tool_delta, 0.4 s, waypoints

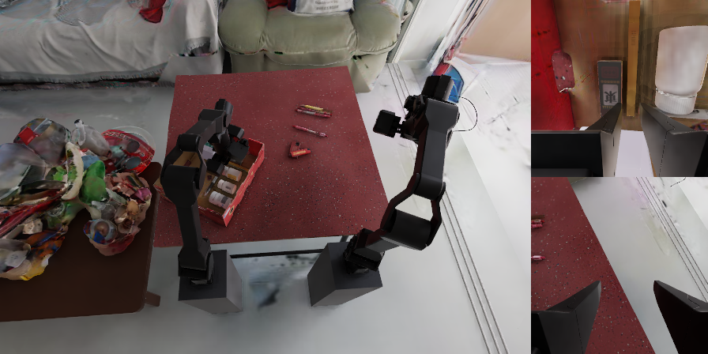R 397 658 509, 20 86 46, 92 -1 -39, 50. L -144 841 547, 4 99 10, -42 10 -90, 17. Camera 879, -1 87 49, 100 1 0

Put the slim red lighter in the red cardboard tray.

R500500500500500500501 L515485430501501493500
